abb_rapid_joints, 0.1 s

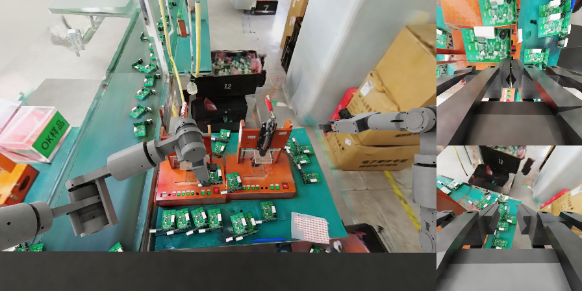R joints 107 -74 -67 -107 23 88 -17, 660 -429 263, 64 10 -76, 31 -94 14, 29. L joints 46 104 -44 -71 -28 95 11, 475 47 125, 3 -12 -99, -99 -14 -1, 2. Torso joints 117. Base. Camera 106 0 885, 59 1 -81, 0 -100 -1
T_ROB_R: MoveAbsJ [107.1,-74.5,-66.6,-106.7,23.1,88.2,-16.8], vmax, fine, tool0;
T_ROB_R: g_MoveTo 28.7;
T_ROB_L: MoveAbsJ [46.0,104.3,-43.7,-70.9,-27.6,95.3,10.8], vmax, fine, tool0;
T_ROB_L: g_MoveTo 2.2;
Set_torso [117.0];
Set_base [0.0,0.0,0.0];

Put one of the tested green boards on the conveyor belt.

T_ROB_R: g_MoveTo 31.0;
T_ROB_L: MoveAbsJ [50.4,105.4,-43.6,-82.0,-23.4,103.6,-0.8], vmax, fine, tool0;
T_ROB_L: g_MoveTo 0.0;
Set_base [-0.2,0.2,0.0];
